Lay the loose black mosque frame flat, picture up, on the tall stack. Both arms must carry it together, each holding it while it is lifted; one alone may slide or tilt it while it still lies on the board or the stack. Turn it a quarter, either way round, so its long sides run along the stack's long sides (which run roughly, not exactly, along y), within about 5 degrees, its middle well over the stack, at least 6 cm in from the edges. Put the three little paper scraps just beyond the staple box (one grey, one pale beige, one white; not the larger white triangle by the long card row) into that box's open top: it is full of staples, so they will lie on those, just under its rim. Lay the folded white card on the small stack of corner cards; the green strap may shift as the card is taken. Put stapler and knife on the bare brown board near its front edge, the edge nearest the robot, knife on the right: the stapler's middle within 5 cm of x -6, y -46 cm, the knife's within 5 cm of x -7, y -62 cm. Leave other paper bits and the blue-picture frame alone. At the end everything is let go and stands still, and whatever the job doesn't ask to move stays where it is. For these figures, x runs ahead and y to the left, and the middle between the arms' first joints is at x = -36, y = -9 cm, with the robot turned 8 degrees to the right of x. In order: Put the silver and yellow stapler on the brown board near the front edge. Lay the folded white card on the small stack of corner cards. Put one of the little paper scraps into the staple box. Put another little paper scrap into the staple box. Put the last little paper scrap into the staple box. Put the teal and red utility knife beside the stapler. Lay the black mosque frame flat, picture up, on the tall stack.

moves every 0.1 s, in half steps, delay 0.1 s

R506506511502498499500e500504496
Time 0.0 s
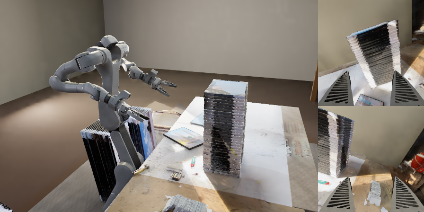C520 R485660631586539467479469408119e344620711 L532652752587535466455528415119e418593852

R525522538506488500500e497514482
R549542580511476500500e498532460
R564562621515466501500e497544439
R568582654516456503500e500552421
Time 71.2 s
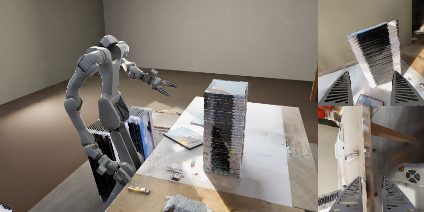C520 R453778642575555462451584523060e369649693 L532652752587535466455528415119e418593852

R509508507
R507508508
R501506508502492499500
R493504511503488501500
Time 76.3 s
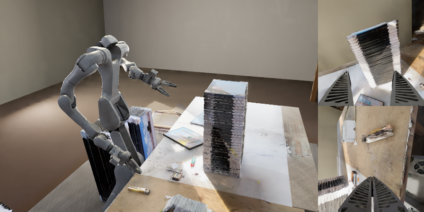C520 R477761649576561478440579515001e360645690 L532652752587535466455528415119e418593852

R646474508503488518499e580546481
R648474509503488518499e600548482
R650474512504486518499
R651470510504486518499
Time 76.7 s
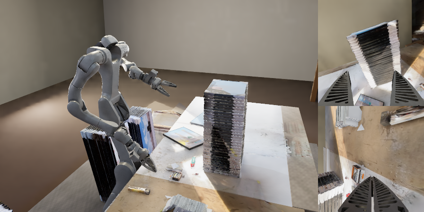C520 R503760652565575487426567511001e375653686 L532652752587535466455528415119e418593852

R639474506504488518499
R631474507504490516499
R603494507503494509499
R581512504503496503499
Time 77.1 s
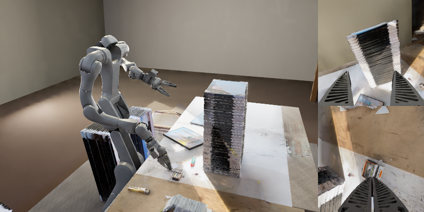C520 R526758654555583494417555506001e400658680 L532652752587535466455528415119e418593852

R543524501
R526520501
R511512502
R505500502
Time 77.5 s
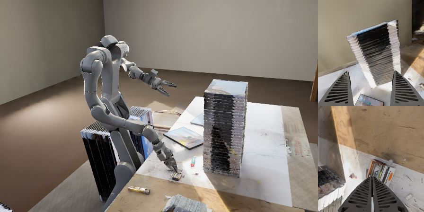C520 R534763654554584496416554505001e411658679 L532652752587535466455528415119e418593852

R505496502
R503496503
R503496503
R503498503
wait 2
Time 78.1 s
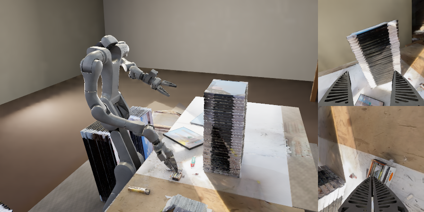C520 R534763655554584496416554506001e411658679 L532652752587535466455528415119e418593852

hold
hold
R500496500500500500521
R498492501500500500521
R496490500500500500516
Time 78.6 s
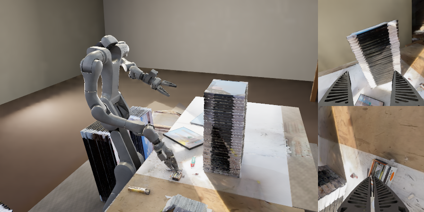C520 R535762655555584496417555506012e411658679 L532652752587535466455528415119e418593852

R489492500
R485486499
R485480499
R489476498494492502500
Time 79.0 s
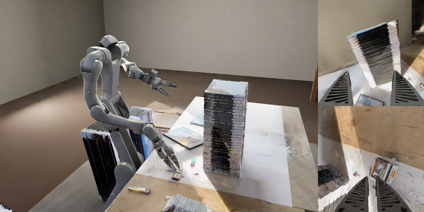C520 R535758656555583496417555505020e409658678 L532652752587535466455528415119e418593852

R490476495489484504500
R495476493477464507505
R503478490467448508505
R512486481458438507509
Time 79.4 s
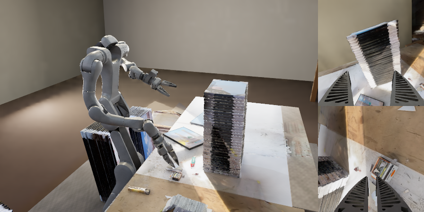C520 R533753657553585498416552484023e407659674 L532652752587535466455528415119e418593852

R517494477455434506507
R518500474456434508510
R520500473456434508508
R524498472455434506511
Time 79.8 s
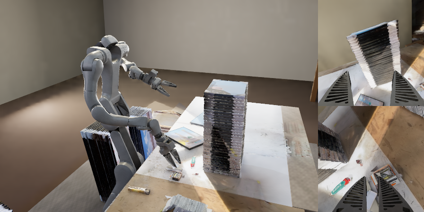C520 R536753657549587498434536434034e413657660 L532652752587535466455528415119e418593852

R524498472455434506508
R527522471460440506516
R534546470463446505513
R528542472474464503512
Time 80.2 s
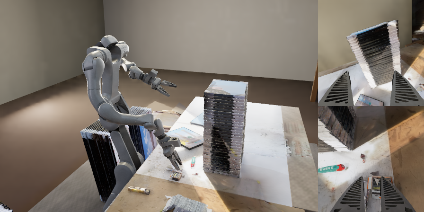C520 R539758656547588495472510405050e422653651 L532652752587535466455528415119e418593852

R526526478484480502507
R516512486492490501500
R511500489
R505496492
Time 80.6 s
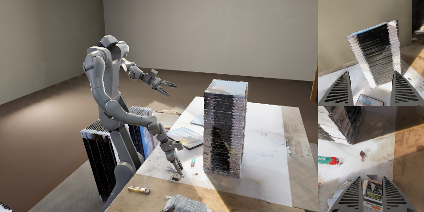C520 R542763653546589494486500401058e429651651 L532652752587535466455528415119e418593852

R502498495
R502498495
R502500495
hold
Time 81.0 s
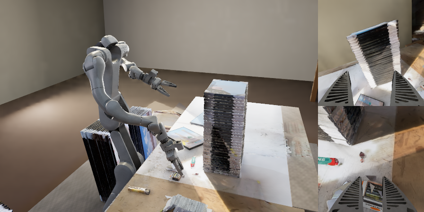C520 R543763653546589493486500401058e429651651 L532652752587535466455528415119e418593852

hold
hold
hold
R508504499499500498460
R516506498499500498460
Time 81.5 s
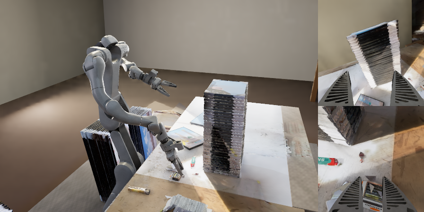C520 R543763652546588493486499401049e430651651 L532652752587535466455528415119e418593852

R522516501502500499460
R525522499502502499485
R521522499
R516516503
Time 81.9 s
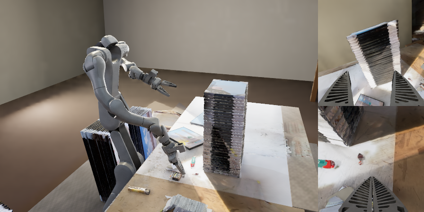C520 R546767652546588493485500401000e434650654 L532652752587535466455528415119e418593852

R510512503
R505510502
R501510502
R500510500
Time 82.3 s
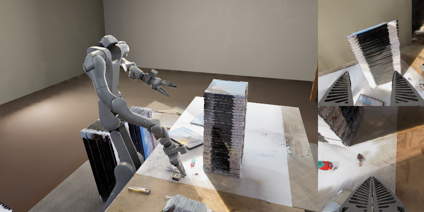C520 R548770652547588493485500401000e437649657 L532652752587535466455528415119e418593852

R498508501
R499506503
R499504503
hold
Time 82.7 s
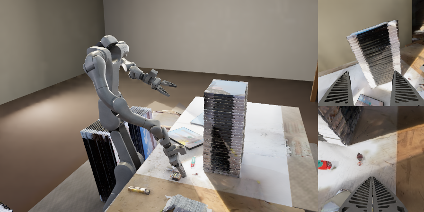C520 R548771652547588493485500401000e438649658 L532652752587535466455528415119e418593852

R496502501
R496502501
R496502501
R496502501
R496502501
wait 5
R497502497
R495502493
R494502483
R493502475
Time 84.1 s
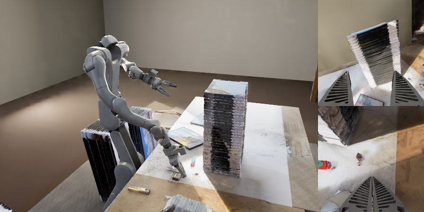C520 R548771651547588493485500401000e438649657 L532652752587535466455528415119e418593852

R491502465
R491502459
R492502450
R490502440
